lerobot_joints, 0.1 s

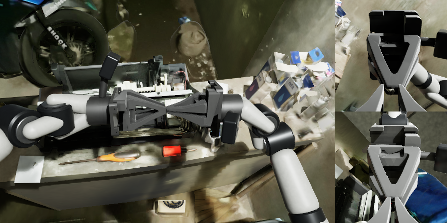R joints -4 26 -7 -109 13 -39 -74, 440 -20 278, 0 100 0, 64 0 77, 3. L joints -47 53 -56 -99 86 18 -55, 443 4 277, -1 -100 0, -76 1 64, 12. Camera 212 35 713, 46 -9 -88, -7 -100 7
{"right_j1.pos": -3.6, "right_j2.pos": 26.5, "right_j3.pos": -6.6, "right_j4.pos": -108.6, "right_j5.pos": 13.1, "right_j6.pos": -38.8, "right_j7.pos": -73.8, "right_grip.pos": 3, "left_j1.pos": -47.3, "left_j2.pos": 52.7, "left_j3.pos": -56.1, "left_j4.pos": -99.0, "left_j5.pos": 85.9, "left_j6.pos": 17.7, "left_j7.pos": -55.4, "left_grip.pos": 13}

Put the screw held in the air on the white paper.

{"right_j1.pos": -3.6, "right_j2.pos": 26.5, "right_j3.pos": -6.6, "right_j4.pos": -108.6, "right_j5.pos": 13.1, "right_j6.pos": -38.8, "right_j7.pos": -73.8, "right_grip.pos": 0, "left_j1.pos": -47.3, "left_j2.pos": 52.7, "left_j3.pos": -56.1, "left_j4.pos": -99.0, "left_j5.pos": 85.9, "left_j6.pos": 17.7, "left_j7.pos": -55.2, "left_grip.pos": 5}
